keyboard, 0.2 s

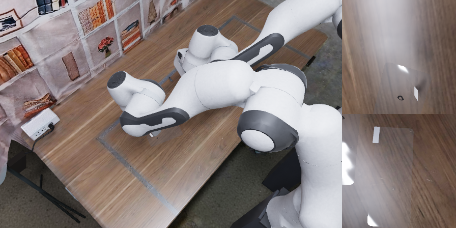R 61 906 662, -23 97 -12, -43 1 90, 0. L -92 931 501, 26 96 -3, -61 19 77, 29. Camera 1063, 0 86 51, 100 0 0

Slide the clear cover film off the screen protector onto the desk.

R> w1 L> z3
